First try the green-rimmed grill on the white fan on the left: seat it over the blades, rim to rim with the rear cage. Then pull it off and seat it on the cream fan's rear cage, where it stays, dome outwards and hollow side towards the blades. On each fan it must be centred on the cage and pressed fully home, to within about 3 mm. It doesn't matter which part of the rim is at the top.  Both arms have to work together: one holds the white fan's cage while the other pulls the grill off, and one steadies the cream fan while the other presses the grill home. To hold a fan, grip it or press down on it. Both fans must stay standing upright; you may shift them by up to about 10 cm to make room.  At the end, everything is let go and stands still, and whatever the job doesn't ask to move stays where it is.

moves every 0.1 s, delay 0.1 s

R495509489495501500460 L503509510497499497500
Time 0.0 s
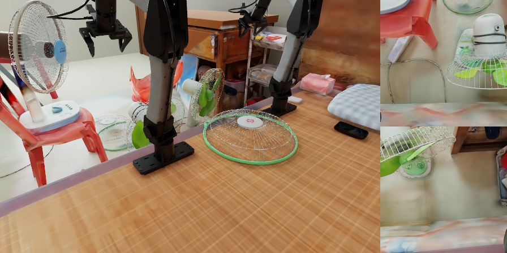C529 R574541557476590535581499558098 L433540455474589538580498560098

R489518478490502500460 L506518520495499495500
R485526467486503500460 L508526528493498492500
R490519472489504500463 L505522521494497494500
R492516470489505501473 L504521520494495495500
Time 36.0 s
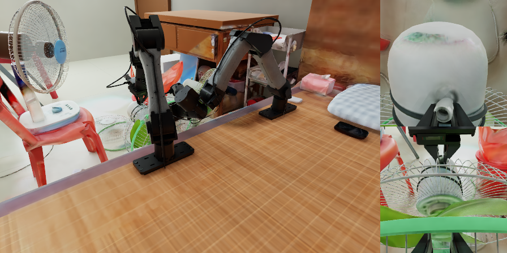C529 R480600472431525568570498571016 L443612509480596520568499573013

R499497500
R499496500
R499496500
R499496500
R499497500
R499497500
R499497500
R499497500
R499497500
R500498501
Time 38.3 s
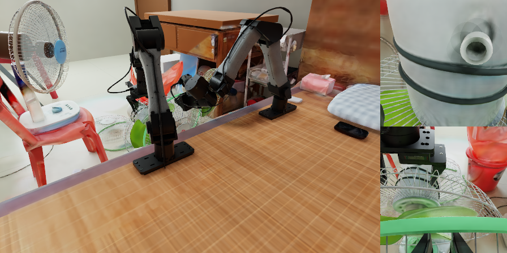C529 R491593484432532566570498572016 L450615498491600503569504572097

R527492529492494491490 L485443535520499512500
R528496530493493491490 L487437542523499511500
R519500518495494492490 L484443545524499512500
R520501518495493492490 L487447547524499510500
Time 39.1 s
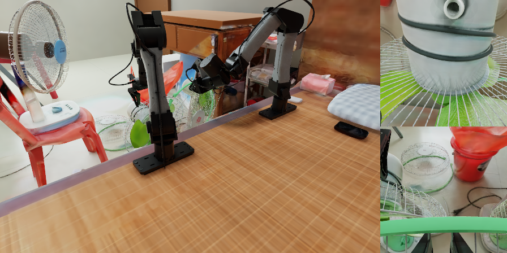C529 R507587504435544562568498573016 L455605498494600504569501572097

R517503514495492495490 L497460559529498504500
R518505516495491495490 L499461564530498503500
R516505512495491496490 L496461563530498504500
R519503518496492497490 L500464567531498503500
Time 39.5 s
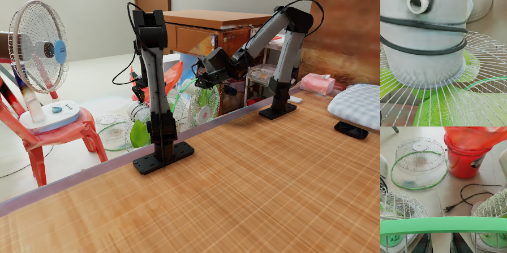C529 R512586511435547560567498574016 L459603501499600507568495573097

R518502518496491497490 L502467568531498501500
R521504522496490498490 L505469574532498500500
R514502514497491499490 L500469570530498502500
R513503513497489500490 L502472572530498501500
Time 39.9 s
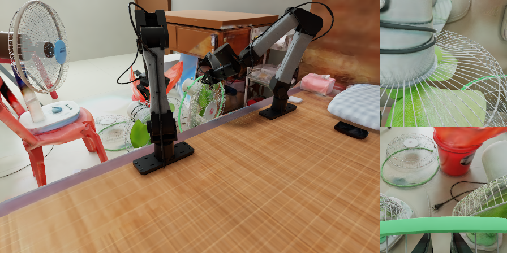C529 R521586523437550560567497574016 L465602508506599516567484573097

R512503512496488501490 L503474571530497499500
R517502520496488503490 L509474577532497497500
R510500511498489503490 L504472571530498499500
R507499509499487504490 L506470575532498498500
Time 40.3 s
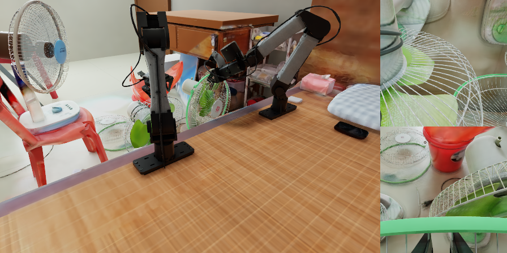C529 R528588531437552558566497575016 L470603514513597521564476573097

R498498498499487505490 L499468568530498501500
R501497502498488506490 L500468568530498501500
R506496510500489507490 L506469573531498499500
R502495506500489507490 L503468569530498500500
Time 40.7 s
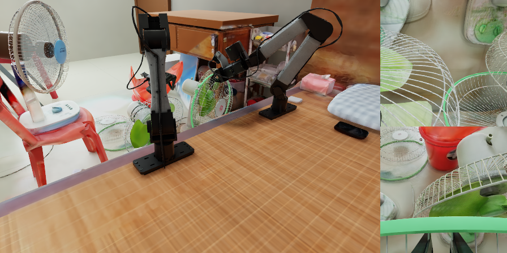C529 R532589536435553555563498578016 L475604520519594527561467572097

R506495511501489507490 L508469575532498497500
R498493501501488507490 L502466567530498500500
R498493501500488508490 L501465568530498500500
R503493507502489509490 L507465572532498498500
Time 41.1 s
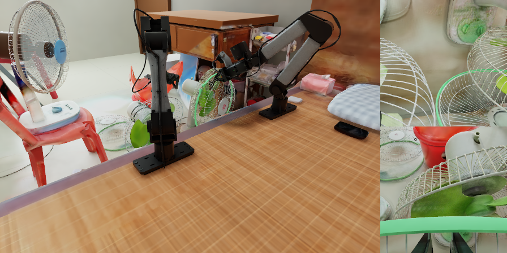C529 R537590542435552555564497577016 L479607526525591532557459571097

R500493503502489509490 L504464569531498499500
R505494510503489509490 L510465573532499497500
R498492502503488508490 L504463566530499499500
R493491496502488508490 L499460562529498501500
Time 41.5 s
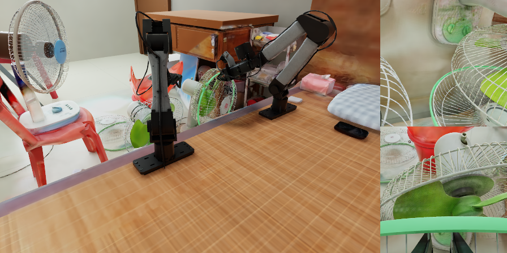C529 R542591548433550555563499577016 L484609532531587537554451569097

R492493495502488507490 L498459559529498501500
R499495504503488509490 L506461568531498498500
R500497504502489508490 L505462566530499499500
R506497512504489508490 L512464571532499496500
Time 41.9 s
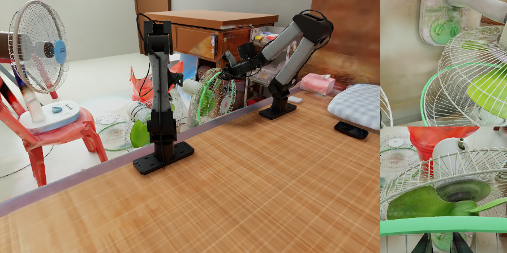C529 R545592553432548556563500577016 L487609537535584541550446567097

R498492502505488508490 L506461563530499498500
R492489496504487509490 L501457559530498500500
R492488493504488508490 L499455557529498501500
R494490499504488509490 L504457563531498499500
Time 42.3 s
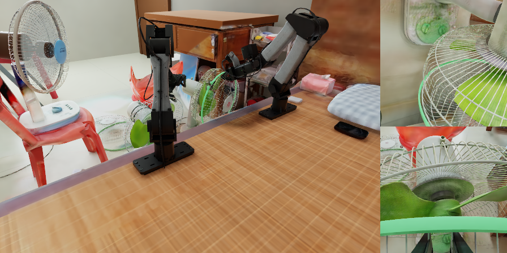C529 R546592556430545555561499579016 L490611541539581544547442566097

R495493499503489508490 L503459561530499500500
R497494504504490507490 L508462563531499498500
R495490503505489508490 L509461563531499497500
R492488500505488508490 L505457560530498499500
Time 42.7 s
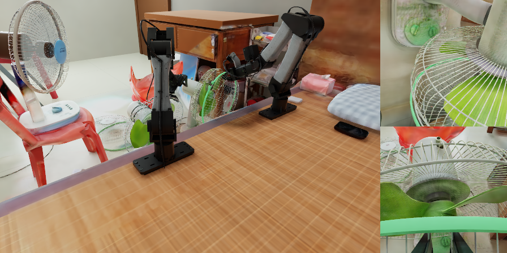C529 R549595560429545554561501579016 L494614546542577547544437564097

R491486498505489508490 L502454556530498500500
R489483495506489508490 L500455554529498501500
R488482494505490507490 L500458555529498501500
R489484493504490507490 L500462554528499501500
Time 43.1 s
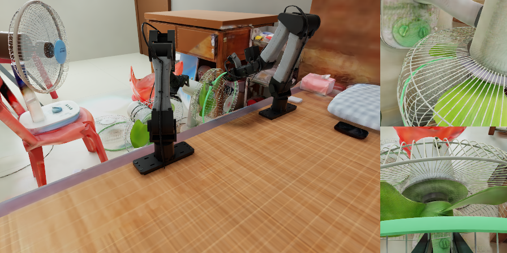C529 R550595561428543554560501580016 L496615549544575550542434563097

R489485493504491506490 L501463552528499501500
R490486493504491506490 L500460551528499501500
R490487493503492506490 L500457551528499502500
R492490494502493505490 L500456552528499502500
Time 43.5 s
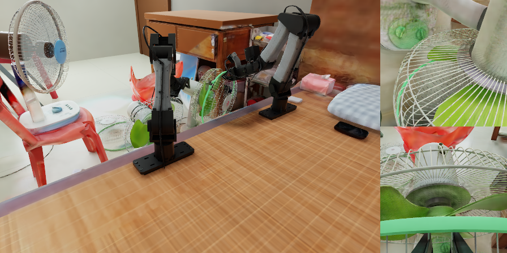C529 R548593560425540552557500582016 L497619551545573550540433562097

R494493494501495503490 L500457551528499502500
R497497496500496502490 L499456549528499502500
R499499497 L498455546527498502500
L497453545527498502500
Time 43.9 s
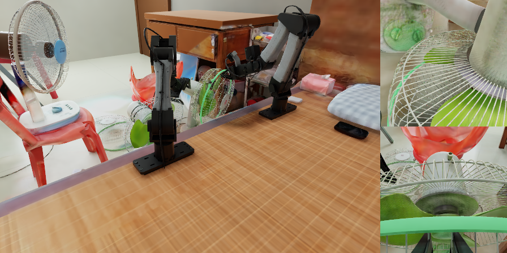C529 R547591559421537549553501585016 L498620553546572551540431561097

L496452545527498503500
L496452544526499503500
L496453543526499503500
L496456541525499503500
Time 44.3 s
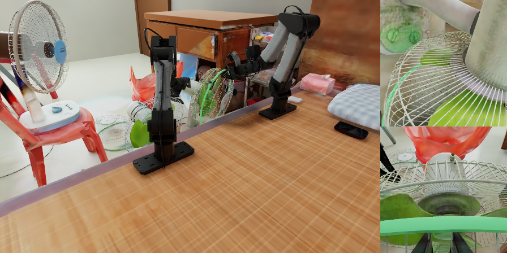C529 R546591559421537548552501585016 L498617555546570554539429559097

L497463535522499503500
L497470528519499502500
L497474524516499502500
L497477520514499501500
